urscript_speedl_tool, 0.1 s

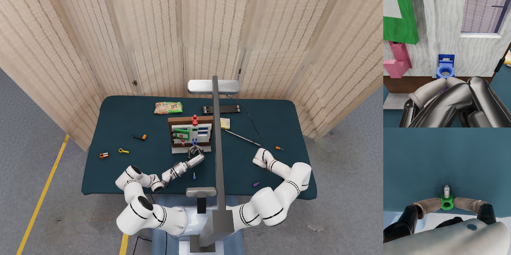R 562 1214 356, 0 98 -19, 100 0 0, 18, tips 14 96 115, 4 117 149, -8 78 94, -25 82 77, -43 76 77. L 26 1122 547, -3 36 93, 100 -3 4, 0, tips 14 98 106, 42 103 135, 34 75 79, 51 74 70, 61 80 51. Camera 1255, 0 86 51, 100 0 0

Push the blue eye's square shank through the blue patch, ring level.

speedl(in_tool([0.000, 0.000, 0.000, 0.00, 0.00, 0.00]), a=5) # right
rq_move(197) # right
set_thumb([0.000, 0.000, 0.000]) # right
set_index([0.000, 0.000, 0.000]) # right
set_middle([0.000, 0.000, 0.000]) # right
set_ring([0.000, 0.000, 0.000]) # right
set_little([0.000, 0.000, 0.000]) # right
speedl(in_tool([0.005, 0.007, 0.006, 0.00, 0.00, 0.00]), a=5) # left
rq_move(255) # left
set_thumb([0.000, 0.000, 0.000]) # left
set_index([0.000, 0.000, 0.000]) # left
set_middle([0.000, 0.000, 0.000]) # left
set_ring([0.000, 0.000, 0.000]) # left
set_little([0.000, 0.000, 0.000]) # left
